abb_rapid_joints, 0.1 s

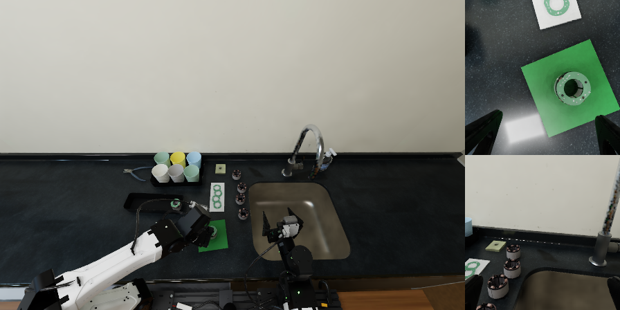R joints 1 3 1 2 -7 -3, 245 -223 189, 99 15 0, 15 -99 5, 96. L joints -48 70 48 -43 -13 -24, 216 67 121, 44 -16 -89, -36 -93 -1, 79. Camera -42 -38 849, 66 -3 -75, -2 -100 2
T_ROB_R: MoveAbsJ [1.4,2.9,1.2,2.3,-7.5,-3.1], vmax, fine, tool0;
T_ROB_R: g_MoveTo 96.0;
T_ROB_L: MoveAbsJ [-48.1,70.0,48.3,-43.3,-13.4,-24.2], vmax, fine, tool0;
T_ROB_L: g_MoveTo 78.7;

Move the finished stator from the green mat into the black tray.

T_ROB_L: MoveAbsJ [-49.2,81.1,59.5,-49.3,-6.5,-25.6], vmax, fine, tool0;
T_ROB_L: g_MoveTo 73.7;
